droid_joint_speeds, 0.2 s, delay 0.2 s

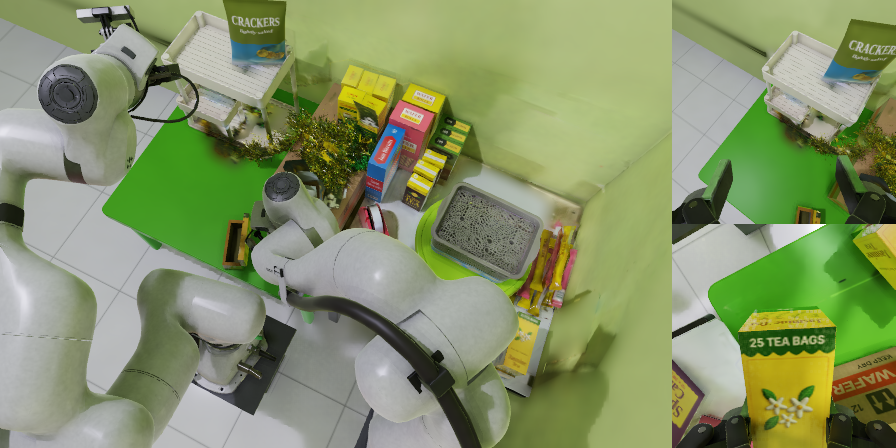R joints 46 5 14 -136 -4 142 -92, 258 186 128, 3 0 -100, 39 92 1, 54. L joints 10 -62 19 -144 29 127 -16, 317 509 543, 58 40 -71, 57 -82 1, 91. Camera -68 -78 1239, 35 17 -92, 43 -90 0

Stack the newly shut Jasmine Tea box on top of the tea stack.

[0.01, 0.01, -0.01, -0.01, 0.00, 0.03, -0.01, 0.41, 0.00, 0.00, 0.00, 0.00, 0.00, 0.00, 0.00, 0.00]
